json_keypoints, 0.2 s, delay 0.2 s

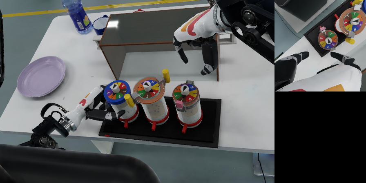R 383 -136 250, -14 11 -98, 63 78 0, 45, tips -7 99 205, -9 166 211, -16 119 145, -37 124 145, -55 128 144. L 389 94 78, 10 -97 -24, 99 10 0, 65, tips -16 102 185, -14 193 188, 1 134 131, 21 141 129, 39 150 128. Camera -16 -215 715, 54 32 -77, 21 -95 -25
{"right": {"points": [399.7, -149.6, 368.2, 362.7, -161.2, 250.1, 403.2, -110.8, 250.2], "thumb": [-7.5, 98.7, 205.0], "index": [-8.9, 165.8, 210.6], "middle": [-16.1, 119.1, 144.7], "ring": [-36.6, 123.6, 145.0], "little": [-55.0, 128.3, 144.3]}, "left": {"points": [376.6, 209.6, 107.1, 431.1, 98.1, 78.5, 346.4, 89.2, 78.5], "thumb": [-16.1, 102.4, 185.3], "index": [-13.5, 192.9, 188.1], "middle": [1.2, 134.1, 131.1], "ring": [20.7, 140.9, 129.2], "little": [38.6, 149.9, 128.3]}}

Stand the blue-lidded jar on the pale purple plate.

{"right": {"points": [399.6, -149.7, 368.2, 362.8, -161.2, 250.1, 403.1, -111.0, 250.2], "thumb": [-7.5, 99.2, 205.0], "index": [-8.9, 165.4, 210.5]}, "left": {"points": [377.0, 211.3, 114.7, 408.5, 97.5, 85.6, 369.1, 93.4, 85.9]}}
